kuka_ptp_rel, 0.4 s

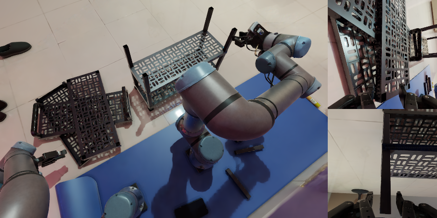R joints 4 -95 113 -113 -31 -85, 393 -653 360, 87 2 -50, -2 100 -1, 45. L joints 122 -73 112 -96 -135 232, 369 403 123, 3 -81 -59, -9 -59 80, 48. Camera -2 24 1003, 34 -20 -92, -51 -86 0

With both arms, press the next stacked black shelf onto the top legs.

R: PTP_REL {A1 -0.26, A2 -0.25, A3 -0.17, A4 0.85, A5 0.01, A6 -0.50}
R: GRIP(45.6)
L: GRIP(48.6)
